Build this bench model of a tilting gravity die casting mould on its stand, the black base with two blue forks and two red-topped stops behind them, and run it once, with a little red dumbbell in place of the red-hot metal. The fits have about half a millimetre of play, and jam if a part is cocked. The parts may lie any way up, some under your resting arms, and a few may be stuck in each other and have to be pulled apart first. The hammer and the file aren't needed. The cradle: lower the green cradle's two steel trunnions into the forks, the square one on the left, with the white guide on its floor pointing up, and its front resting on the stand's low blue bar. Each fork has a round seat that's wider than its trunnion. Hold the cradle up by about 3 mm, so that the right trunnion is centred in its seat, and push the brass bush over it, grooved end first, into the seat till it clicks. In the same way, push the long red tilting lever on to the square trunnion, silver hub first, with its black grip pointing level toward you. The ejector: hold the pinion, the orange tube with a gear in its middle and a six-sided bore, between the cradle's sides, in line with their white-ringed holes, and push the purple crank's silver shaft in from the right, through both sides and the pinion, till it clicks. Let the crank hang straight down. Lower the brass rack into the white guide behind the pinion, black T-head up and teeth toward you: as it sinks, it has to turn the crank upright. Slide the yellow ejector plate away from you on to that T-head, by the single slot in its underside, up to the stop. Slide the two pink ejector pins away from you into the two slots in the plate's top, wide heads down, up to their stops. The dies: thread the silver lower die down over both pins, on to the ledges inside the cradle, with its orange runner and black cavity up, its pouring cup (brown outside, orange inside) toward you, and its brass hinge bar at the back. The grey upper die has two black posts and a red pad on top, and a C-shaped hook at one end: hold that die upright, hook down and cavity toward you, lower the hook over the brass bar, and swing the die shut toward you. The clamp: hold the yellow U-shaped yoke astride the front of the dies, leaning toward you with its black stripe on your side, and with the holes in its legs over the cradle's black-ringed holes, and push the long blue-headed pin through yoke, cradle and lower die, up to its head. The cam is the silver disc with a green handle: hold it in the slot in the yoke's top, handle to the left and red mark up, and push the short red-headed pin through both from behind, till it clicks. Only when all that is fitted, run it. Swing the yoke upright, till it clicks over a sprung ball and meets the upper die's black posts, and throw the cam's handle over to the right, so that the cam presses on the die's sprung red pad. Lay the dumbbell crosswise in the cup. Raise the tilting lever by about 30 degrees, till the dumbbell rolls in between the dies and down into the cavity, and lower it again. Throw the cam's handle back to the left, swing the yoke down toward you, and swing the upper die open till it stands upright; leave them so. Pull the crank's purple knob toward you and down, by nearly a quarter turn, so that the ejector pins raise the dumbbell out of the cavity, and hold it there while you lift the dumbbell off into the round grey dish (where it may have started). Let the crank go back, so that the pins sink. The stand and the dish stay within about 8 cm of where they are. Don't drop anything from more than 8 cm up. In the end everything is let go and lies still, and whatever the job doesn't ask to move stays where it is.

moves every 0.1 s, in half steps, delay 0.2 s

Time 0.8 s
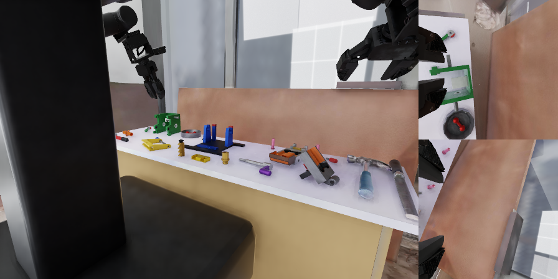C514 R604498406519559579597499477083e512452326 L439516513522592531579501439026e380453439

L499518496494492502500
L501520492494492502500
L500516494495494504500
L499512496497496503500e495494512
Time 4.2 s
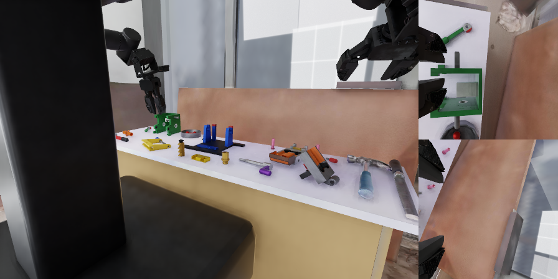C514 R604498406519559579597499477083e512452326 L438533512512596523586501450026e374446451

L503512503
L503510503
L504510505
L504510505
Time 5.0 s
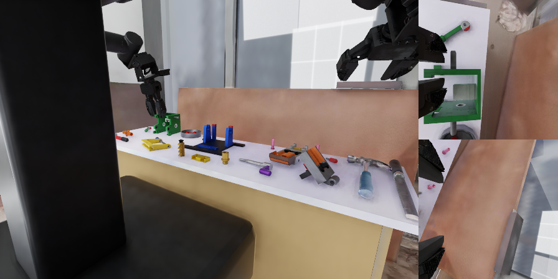C514 R604498406519559579597499477083e512452326 L439537513512596523586501449026e375446452

hold
hold
hold
L503500500500500500474
L502500499500500500474
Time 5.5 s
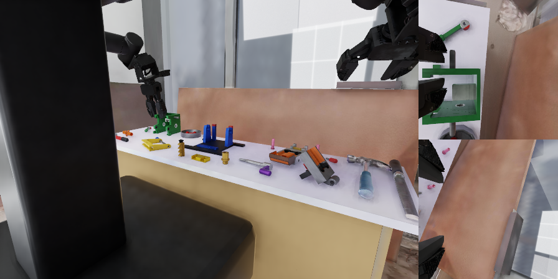C514 R604498406519559579597499477083e512452326 L439538513512596523586501449026e376446453

L502500499500500500483
L500500500500500500490
L500500500500500500490
L500500500500500500490
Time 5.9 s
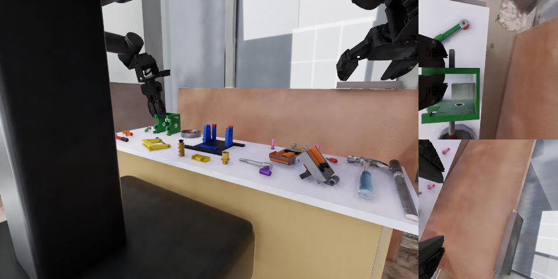C514 R604498406519559579597499477083e512452326 L439538513512596523586501449010e376446453

L500456500
L500410500
L505430509
L502476512
L497500500
hold
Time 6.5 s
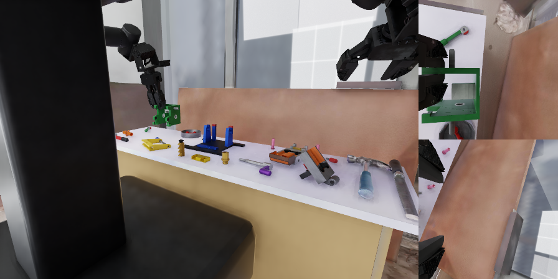C514 R604498406519559579597499477083e512452326 L439527513512596523586501449010e375445453

hold
hold
hold
R472500511496494498460 L514488483493494498490
R443500522495490497460 L529480463487486498490
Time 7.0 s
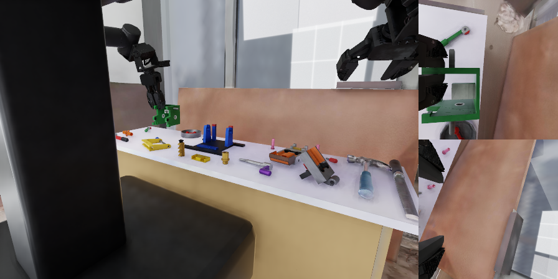C514 R604498406519559579597499477083e512452326 L439527513512597523586501449010e375446452

R428500530493488498460 L539480454485484495490
R455502518494492500460e496480464 L526488472490490495490e503502500
R456498519495492497474e502476459 L524488472489490496490e497496505
R439504518490488495484 L524484461486486499490
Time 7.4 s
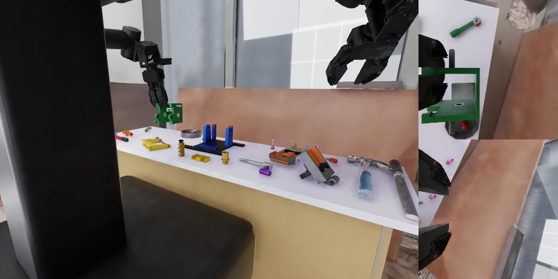C514 R594498410516561577598496483043e508451323 L444524506512598516590496457010e379449449

R422502529492486496493 L538482449483484496490
R455502518496492498500 L527488467489490496490
R453500519496492498500e506482474 L525488468489490496490e493496504
R441502524493490498500e510478468 L529484457485486497490e488492505
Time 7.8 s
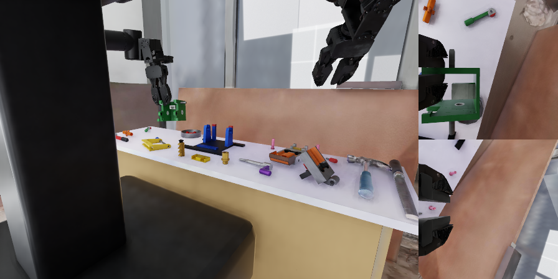C514 R584498414512565575599492490023e507448317 L449521499512599509594491467010e380450449

R424500528490484498500 L533482449485486497490
R452500517496490498500 L521490466490492498490
R453498519496492498500 L526488465489492496490e488492508
R442502521492490496500 L529484457486486499490e487490509
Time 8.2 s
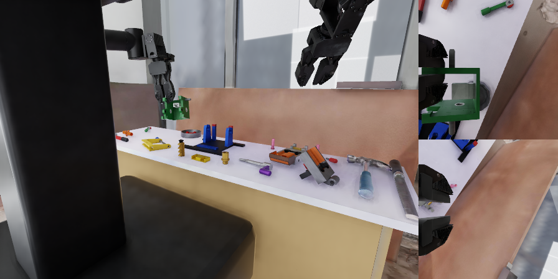C514 R573498419508568573600490498022e508445314 L454518491513599501596487477010e380450448

R425498532493486498500 L533482449483486499490
R452500520496492498500e512490490 L523488465490492498490
R453500519496490498500e515492490 L524488466489492496490e490492506
R440502519492488496500 L529484457485486497490e489490509
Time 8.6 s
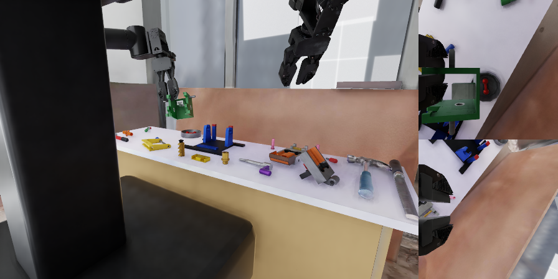C514 R562498423505571570599488505022e508444313 L459515484515599493598484488010e379449448

R425498529493486498500 L534480450485486497490
R451496523496492498500 L523486465490492498490
R454496520497492497500 L524488464489492496490e492494506
R443498525495488497500 L529484457485486497490e492492509
